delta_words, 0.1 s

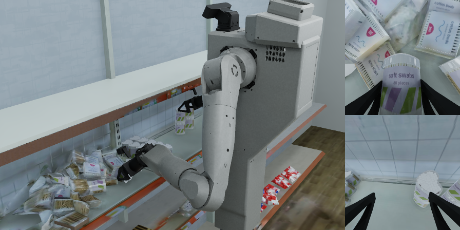R 61 729 2112, -80 46 39, 48 10 87, 88. L -225 889 1634, -62 71 35, 50 1 86, 58. Camera 913, 0 34 94, 100 0 0

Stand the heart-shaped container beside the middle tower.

R left 10 up 5 near 48 tipnear 9 ccw 8 tipright 1 open 1 L right 8 up 43 away 10 tipaway 2 cw 2 tipleft 1 close 6
